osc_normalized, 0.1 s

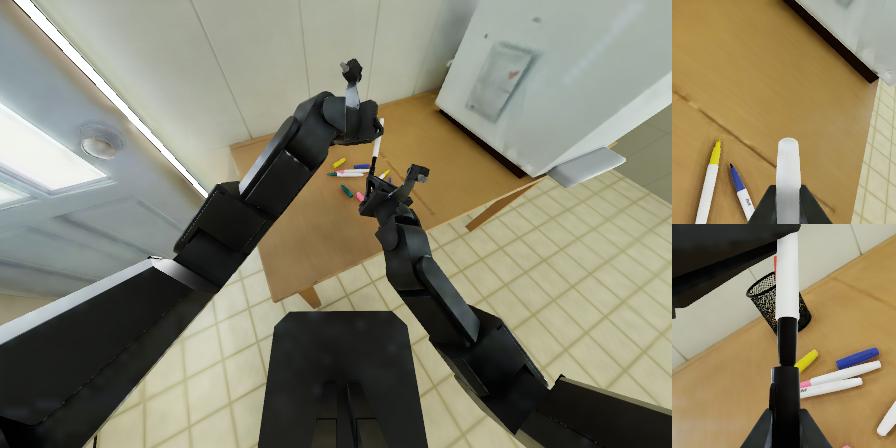R 528 -64 137, 97 22 -12, 14 -87 -46, 11. L 620 -75 200, 46 -75 -48, -53 -66 53, 9. Base. Camera 220 25 470, 50 -1 -87, -1 -100 0

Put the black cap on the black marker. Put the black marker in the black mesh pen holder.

[0.001, -0.001, 0.003, 0.000, 0.000, 0.000, 0.96, 0.001, -0.001, 0.007, 0.000, 0.000, 0.000, 1.00, 0.000, 0.000, 0.000]
